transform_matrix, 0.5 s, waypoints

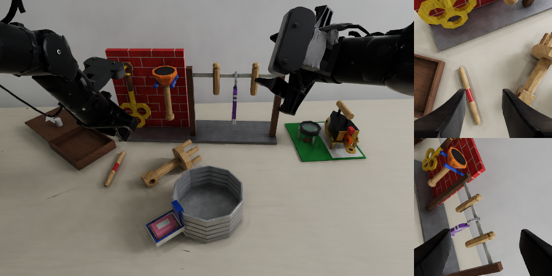R 460 -127 256, 78 54 -31, 55 -36 75, 70. L 458 169 115, 40 -17 -90, -43 -90 -2, 37. Camera 5 -20 452, 78 1 -62, 0 -100 -2
right matrix: -0.291 0.550 0.783 0.460 0.761 -0.363 0.538 -0.127 0.580 0.752 -0.313 0.256; gripper: 0.070
left matrix: 0.805 -0.434 0.404 0.458 -0.400 -0.900 -0.172 0.169 0.438 -0.023 -0.899 0.115; gripper: 0.037

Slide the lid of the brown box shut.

right matrix: -0.292 0.550 0.782 0.460 0.761 -0.362 0.539 -0.127 0.580 0.752 -0.313 0.256
left matrix: 0.860 0.097 0.500 0.572 0.081 -0.995 0.054 0.368 0.503 -0.005 -0.864 0.100; gripper: 0.038
